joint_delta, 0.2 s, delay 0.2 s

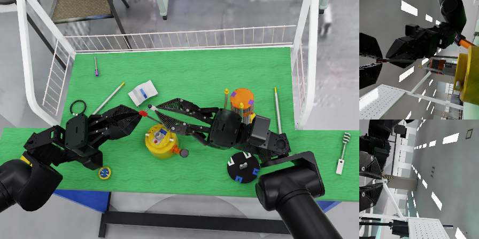R joints -20 -31 50 -67 -53 -43 58, 453 -17 217, 18 94 28, 97 -22 13, 8. L joints -25 46 -65 -83 -114 33 46, 443 35 210, 29 -93 23, 95 25 -15, 5. Camera 160 -200 874, 38 19 -91, 10 -98 -16

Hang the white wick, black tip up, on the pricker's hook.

R499500502501495506506492 L500500500500500500500495
